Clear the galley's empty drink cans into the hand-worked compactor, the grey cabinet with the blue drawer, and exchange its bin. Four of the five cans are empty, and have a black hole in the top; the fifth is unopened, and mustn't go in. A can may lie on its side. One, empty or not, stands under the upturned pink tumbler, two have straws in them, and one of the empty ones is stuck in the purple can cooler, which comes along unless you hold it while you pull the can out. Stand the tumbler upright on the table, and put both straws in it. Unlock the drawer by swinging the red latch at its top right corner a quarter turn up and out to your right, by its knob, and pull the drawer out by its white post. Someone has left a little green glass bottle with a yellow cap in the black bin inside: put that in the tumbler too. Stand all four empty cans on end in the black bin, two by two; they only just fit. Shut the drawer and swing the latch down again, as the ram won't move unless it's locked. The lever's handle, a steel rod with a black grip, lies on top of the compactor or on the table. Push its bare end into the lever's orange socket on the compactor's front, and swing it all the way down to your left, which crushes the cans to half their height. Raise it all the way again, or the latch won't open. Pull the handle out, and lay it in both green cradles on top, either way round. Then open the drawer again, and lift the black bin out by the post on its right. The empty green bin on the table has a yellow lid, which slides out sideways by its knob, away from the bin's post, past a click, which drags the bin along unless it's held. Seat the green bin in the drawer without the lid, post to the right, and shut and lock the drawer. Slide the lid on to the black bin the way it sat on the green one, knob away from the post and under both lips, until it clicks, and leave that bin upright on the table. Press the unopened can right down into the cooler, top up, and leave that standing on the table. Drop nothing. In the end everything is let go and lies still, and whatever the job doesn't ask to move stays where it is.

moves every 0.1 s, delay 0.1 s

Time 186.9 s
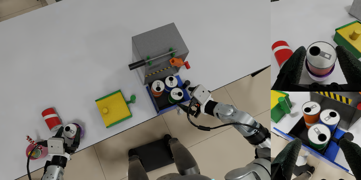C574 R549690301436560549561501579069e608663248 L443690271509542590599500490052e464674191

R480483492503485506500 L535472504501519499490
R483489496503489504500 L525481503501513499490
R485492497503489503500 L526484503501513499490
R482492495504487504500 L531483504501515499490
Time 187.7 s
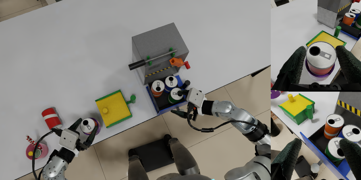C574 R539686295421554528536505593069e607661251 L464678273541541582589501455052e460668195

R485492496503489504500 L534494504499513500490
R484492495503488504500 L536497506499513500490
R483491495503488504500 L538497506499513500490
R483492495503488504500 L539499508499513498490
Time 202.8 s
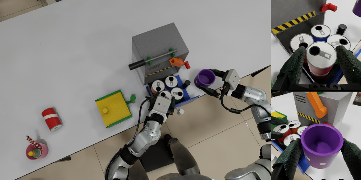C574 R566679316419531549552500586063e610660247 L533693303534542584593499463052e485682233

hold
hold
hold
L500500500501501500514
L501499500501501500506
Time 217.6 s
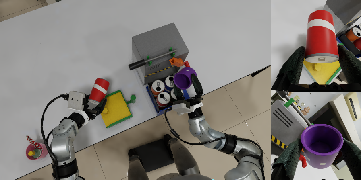C574 R544664312472475593563422498063e596676248 L470677296538558572592473472053e458657222

R487492494514506495490 L532490501498513495490
R488492494514506495490 L534491500497514495490
R486491493515507495490 L537490499496516495490
R486491493514506495490 L534491499497514495490
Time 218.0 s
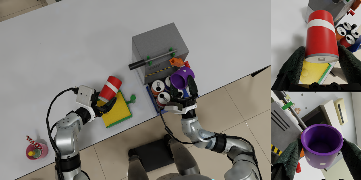C574 R541662312479463590557420481063e590679251 L480672296552557564585469458053e460654226

R486492493515506494490 L533492497496514496490
R486491492516506494490 L537491495495515496490
R486491492514505495490 L534491495496514496490
R486490492515506495490 L534493493495514496490
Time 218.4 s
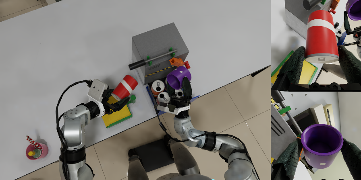C574 R538661311484450585550421464063e584680252 L492667296565555552575464444053e462650232

R485490492515505495490 L534493493495514497490
R485491491514505495490 L534492493496514497490
R488493492510502497490 L521497495496508498490
R491494493506500499490 L518499495496507499490
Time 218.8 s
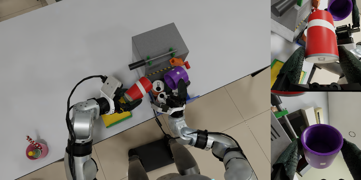C574 R535659310487440579542425449063e579681254 L503664294574555539564460435053e465647236

R493494494504498500490 L518497495497507499490
R492494493503498500490 L519497495497507499490
R492494493503498500490 L516497496497506499490
R492494494503498500490 L514498496497505499490
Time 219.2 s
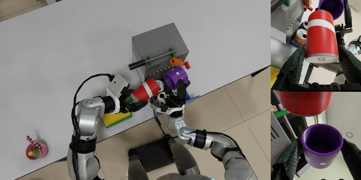C574 R535659310488439578540425447063e578681254 L508663292577555533559458431053e467646238

R494495495502498501490 L512498497498505499490
R497497497 L512498497498504499490
R498498498 L512498497498504499490
L512498497498504499490
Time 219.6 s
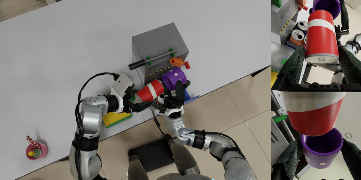C574 R533658308487437577541426447063e577681254 L511662291579555528556457429053e469645239

L510498498498504499490
L507499498498503499490
L504500499
L504500499
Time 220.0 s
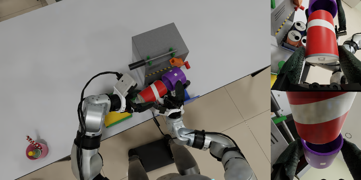C574 R533657308487437576542426447063e577681254 L513662291580555526553456428053e469645240

L504499499
L504499500
L503500500
L501500499
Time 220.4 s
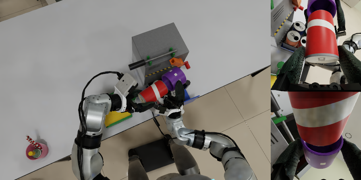C574 R533657308487437576542426447063e577681254 L513661291580554525553455428053e470645240

hold
hold
hold
hold
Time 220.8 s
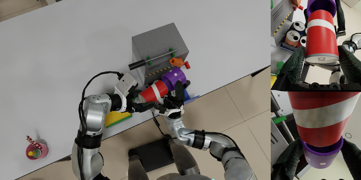C574 R533657308487437576542426447063e577681254 L513661291580554524553455428053e470645241

L503497501500499500490
L505495503
L507494504501499500490
L508496505
L505498504
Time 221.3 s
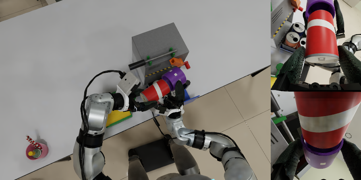C574 R533657308487437576542426447063e577681254 L515660292580555525554456428053e471644241

L503498503
L501498502
hold
hold
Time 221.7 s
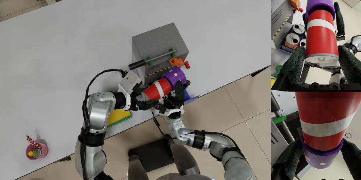C574 R533657308487437576542426447063e577681254 L516660292580555525554455428053e472644242

hold
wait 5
L503500501
L505501503500499500490
L508501505
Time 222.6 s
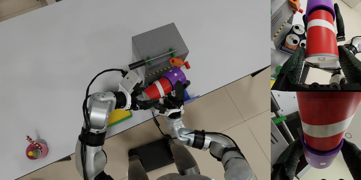C574 R533657308487437576542427447063e577681254 L517660293580555526554456428053e472644243

L509501507
L513502509
L515502511
L515503511
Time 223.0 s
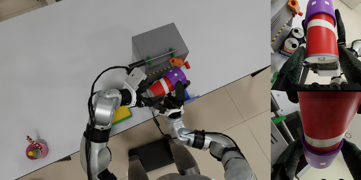C574 R533657308487437576542427446063e577681254 L521660296580554527554455429053e476644245

L512503510
L511502508
R497500498 L508502506
R498501498 L506502504
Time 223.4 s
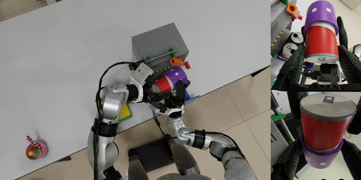C574 R534657309488437577541426446063e577681254 L525660299580554527554455430053e480643247

R498501499 L506502504
L507502505
L507502505
L508502505
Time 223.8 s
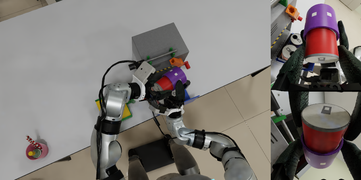C574 R533657309487437577541426446063e577681254 L527661300580554526555454430053e482642248

R499499498 L507501505
R498499497 L505501503
R497498497 L504501502502501502490
R497498496502498501490 L503501502503501502490
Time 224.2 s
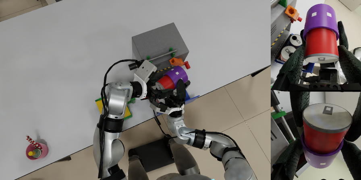C574 R535658310488438577539426446063e577681254 L528661301580554526554453431053e484641249

R497498496502498501490 L503501502503501502490
R497498496502498501490 L504500501503502502490
R497498496 L504501501502502502490
R497498496 L503501501502501502490
R496498497 L503501502502501502490
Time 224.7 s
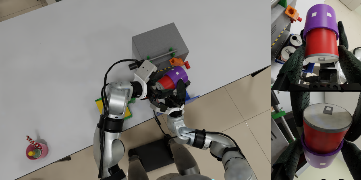C574 R535658310488437577539426446063e577681254 L528661301580554526554453431053e484641249

R496498496 L504500501502501501490
R496498496 L503501501
R496497496 L503500501503501501490
R496498496 L504500501503501501490
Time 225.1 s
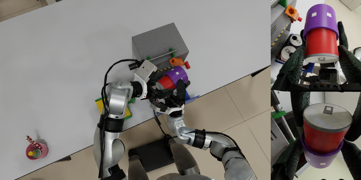C574 R535658310488437577539426446063e577681254 L528661301580554526555453431053e484641249

R496498496 L504501501502502501490
R496498496 L503501501
R496498496 L503501502
R496497496 L503501501502501502490
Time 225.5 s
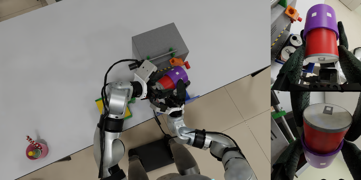C574 R535658310488437577539426446063e577681254 L528661301580554526554453431053e484641249

R496498496 L503501501502501502490
R496497496501497501490 L505501503503502500490
R496497496 L507501504504503499490
R496497496501497501490 L506501504504503499490
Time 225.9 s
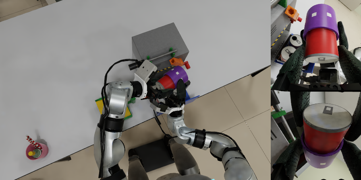C574 R535658310488438577539426446063e577681254 L528661301580554526554453430053e485641249

R495498495501497502490 L505501503504502500490
R494498495501497502490 L505501502503502501490
R494498495501497502490 L505501502503502501490
R494498495502497502490 L505501502503502501490
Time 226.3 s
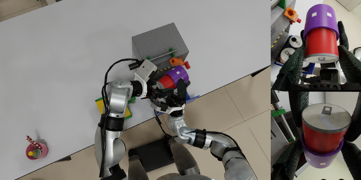C574 R535658310489438577538425446063e578681254 L529661302581552525552452429053e485641249

R494497494502497502490 L505500501503501502490
R494497494502496502490 L505500501503501502490
R494497494501496502490 L505500501503501501490
R494497494501496502490 L505500501502502501490
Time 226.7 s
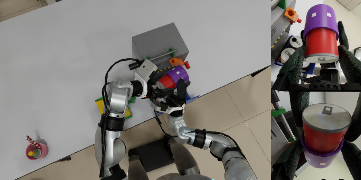C574 R535658310489438577538425445063e578681254 L529661302581553525553453429053e485641249

R494497494501496502490 L504500501502502501490
R494497494502497501490 L504501502503501501490
R494497494502497501490 L504500501503501501490
R494497494502497501490 L505500501503502501490
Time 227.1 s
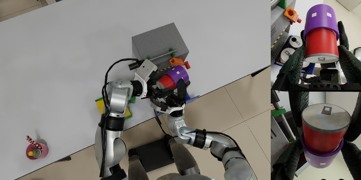C574 R535658310489438578538425446063e578681254 L529661302581552525553453429053e485641249

R494497494502497501490 L505500501
R494497494502497502490 L504500501
R494497494502496502490 L504500501503501501490
R494497494502496502490 L504500501503501502490
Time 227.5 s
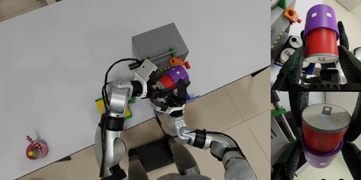C574 R535658310489438578538425446063e578681254 L529661302581552525552453429053e485642249

R494497494502496501490 L502499499503501501490
R494497495502497501490 L500500498
R494497495502497501490 L499500496
R496497496 L499499496
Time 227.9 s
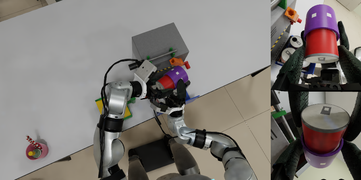C574 R535658310488438577540426446063e578681254 L528661301581552526553454429053e484642249

R497497497 L500500497
R498498498 L501500498
R498498498 L502500499
R499498498 L502500499
